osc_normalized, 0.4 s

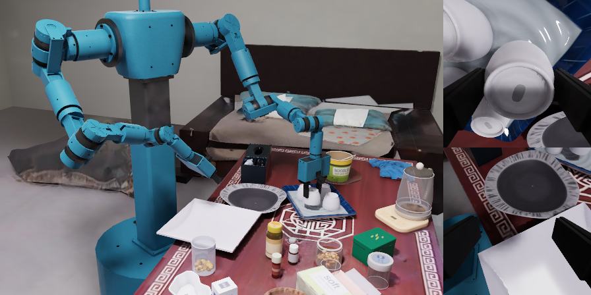R 299 68 163, 5 67 -74, 100 -7 0, 72. L 553 390 80, 0 0 -100, -14 -99 0, 63. Base. Camera 1495 -1004 875, -68 64 -34, 69 73 0

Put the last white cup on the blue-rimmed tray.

[0.000, 0.000, 0.000, 0.000, 0.000, 0.000, -1.00, 0.002, -0.001, -0.113, -0.001, -0.003, -0.001, -0.56, 0.000, 0.000, 0.000]
